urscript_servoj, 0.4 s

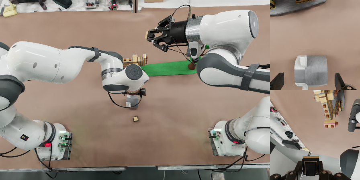R joints 55 -28 -2 -141 15 167 137, 347 -51 486, 40 69 -60, -91 24 -34, 30. L joints -31 15 -37 -129 23 138 -79, 213 36 112, 3 2 -100, -8 -100 -2, 86. Camera -94 18 1032, 35 1 -94, -1 -100 -1
servoj([0.9672, -0.4868, -0.0350, -2.4605, 0.2548, 2.9072, 2.3983]) # right
rq_move(165) # right
servoj([-0.5387, 0.2604, -0.6536, -2.2448, 0.4046, 2.4006, -1.3803]) # left
rq_move(0) # left

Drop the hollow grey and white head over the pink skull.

rq_move(254) # right
servoj([-0.5401, 0.3031, -0.6358, -2.2591, 0.4335, 2.4559, -1.3947]) # left
